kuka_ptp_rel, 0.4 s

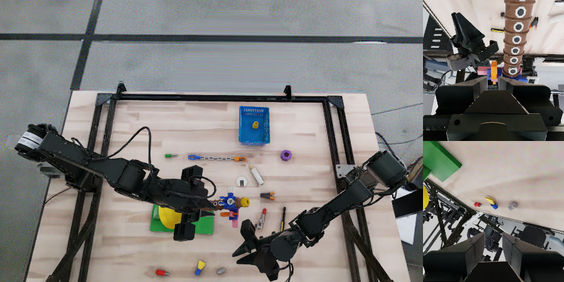R joints 37 108 45 33 16 -26, -238 -54 78, -27 84 -48, -69 -51 -51, 22. L joints -20 90 75 -26 -9 -12, -134 29 248, -11 -77 -63, 99 -9 -7, 15. Camera -296 25 1045, 42 0 -91, 1 -100 0

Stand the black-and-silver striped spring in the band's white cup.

R: PTP_REL {A1 -0.42, A2 2.76, A3 0.72, A4 1.68, A5 -1.93, A6 8.46}
R: GRIP(23.0)
L: GRIP(14.3)
